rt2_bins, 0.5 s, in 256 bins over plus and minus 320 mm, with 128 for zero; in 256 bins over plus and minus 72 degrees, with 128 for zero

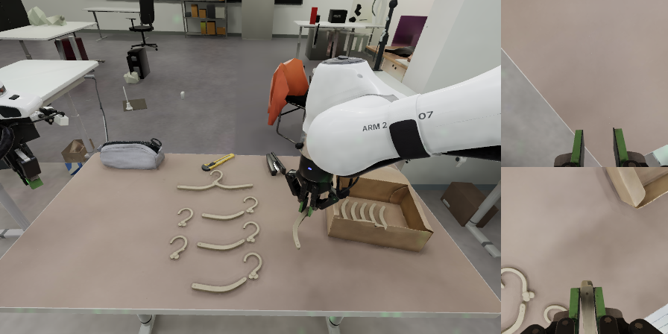R 345 -148 135, 0 0 -100, -63 -78 0, 11. L 374 506 182, 0 0 -100, -51 -86 0, 29. Camera -75 4 577, 80 -2 -60, 0 -100 3

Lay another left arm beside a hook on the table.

0 118 175 128 128 128 202 255 128 128 128 128 128 128 165
